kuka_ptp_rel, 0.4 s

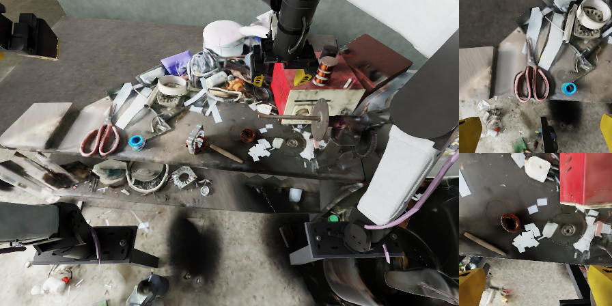R joints 30 109 111 -88 3 29, 317 -136 206, 8 -2 -100, 1 -100 2, 80. L joints 12 77 96 -84 7 12, 272 346 307, 45 -3 -89, -3 -100 2, 94. Camera -86 -7 547, 52 -2 -85, -2 -100 1

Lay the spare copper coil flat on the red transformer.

R: PTP_REL {A1 2.17, A2 2.23, A3 -8.90, A4 7.57, A5 -2.76, A6 2.05}
R: GRIP(76.9)
